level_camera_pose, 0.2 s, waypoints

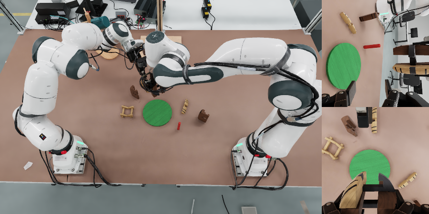R -24 856 540, 0 100 0, 87 0 50, 83. L -106 924 657, 44 39 -81, 11 -92 -39, 55. Camera 1123, -1 90 44, 100 1 0
R494714385500600500587500550083 L474731414544539419511408461055

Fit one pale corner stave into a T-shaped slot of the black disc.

R494714385500600500587500550044 L473734415541550424536414463055
